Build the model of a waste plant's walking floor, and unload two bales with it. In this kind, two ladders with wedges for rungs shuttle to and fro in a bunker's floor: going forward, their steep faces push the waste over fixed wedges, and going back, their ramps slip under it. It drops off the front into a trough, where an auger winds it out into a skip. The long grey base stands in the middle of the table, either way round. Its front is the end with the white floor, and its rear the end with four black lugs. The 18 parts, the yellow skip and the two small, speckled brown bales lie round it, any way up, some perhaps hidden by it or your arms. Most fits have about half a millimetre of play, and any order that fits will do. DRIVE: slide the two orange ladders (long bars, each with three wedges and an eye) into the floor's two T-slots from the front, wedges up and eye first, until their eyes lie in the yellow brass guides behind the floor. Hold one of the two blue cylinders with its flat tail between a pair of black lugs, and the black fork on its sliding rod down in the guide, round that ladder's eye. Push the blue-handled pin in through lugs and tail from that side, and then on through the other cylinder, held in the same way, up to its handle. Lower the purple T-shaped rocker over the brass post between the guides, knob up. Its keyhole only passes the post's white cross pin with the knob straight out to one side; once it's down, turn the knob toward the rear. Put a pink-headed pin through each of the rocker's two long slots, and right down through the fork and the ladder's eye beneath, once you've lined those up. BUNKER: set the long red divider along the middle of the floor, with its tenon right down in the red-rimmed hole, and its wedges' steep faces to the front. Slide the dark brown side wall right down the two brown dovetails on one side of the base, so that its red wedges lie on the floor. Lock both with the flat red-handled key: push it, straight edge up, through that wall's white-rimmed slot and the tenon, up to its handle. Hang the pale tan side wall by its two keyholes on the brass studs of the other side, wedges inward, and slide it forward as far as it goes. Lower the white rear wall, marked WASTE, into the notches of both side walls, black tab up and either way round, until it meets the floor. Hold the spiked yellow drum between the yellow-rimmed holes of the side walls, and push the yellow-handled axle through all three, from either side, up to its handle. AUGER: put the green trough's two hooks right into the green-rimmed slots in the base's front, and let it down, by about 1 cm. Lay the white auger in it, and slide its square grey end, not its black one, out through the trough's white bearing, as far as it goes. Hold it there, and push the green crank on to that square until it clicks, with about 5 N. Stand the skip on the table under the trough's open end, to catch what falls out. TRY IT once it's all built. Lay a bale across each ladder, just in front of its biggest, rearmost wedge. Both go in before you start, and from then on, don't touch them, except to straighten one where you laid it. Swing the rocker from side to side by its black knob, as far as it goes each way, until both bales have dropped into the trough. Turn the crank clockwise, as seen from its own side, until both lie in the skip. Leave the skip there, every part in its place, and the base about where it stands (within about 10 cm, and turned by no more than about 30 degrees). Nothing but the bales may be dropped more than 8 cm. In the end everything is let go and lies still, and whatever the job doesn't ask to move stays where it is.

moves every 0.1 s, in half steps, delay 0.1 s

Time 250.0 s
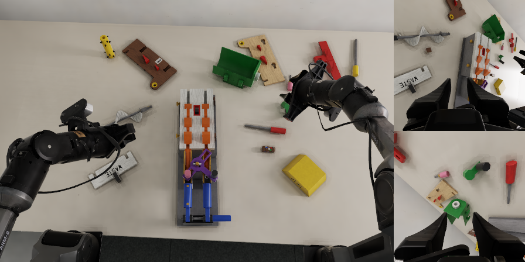C568 R560683359475581553444532424041 L456668318543580541584448514027

R558516537493530518500 L473472521531520522500
R552516533495528518500 L475474519529518520500
R558518533495530518500 L473474519529518522500
R562518533495530520500 L471472520529518524500
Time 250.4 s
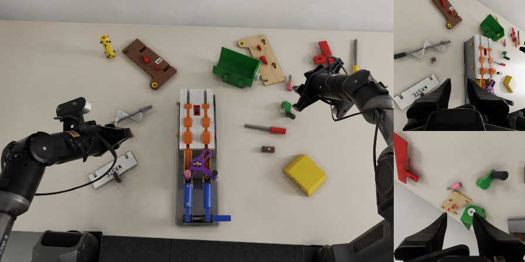C568 R570685365478580555430526434041 L453667320540580546590456499027

R558516531495528518500 L473474519527516523500
R564516529497530518500 L471472518527518523500
R566520529497530518500 L471470518529518524500
R562520527497528518500 L473470517527518523500
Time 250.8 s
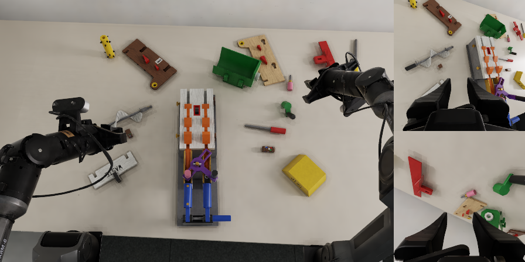C568 R581688369481579558418520446041 L449666321536579550593467486027

R566520527497530518500 L473470515527518525500
R569522524497532520500 L471470516525518527500
R565522523499530520500 L471470516525516525500
R565524523499528518500 L471470516525516525500
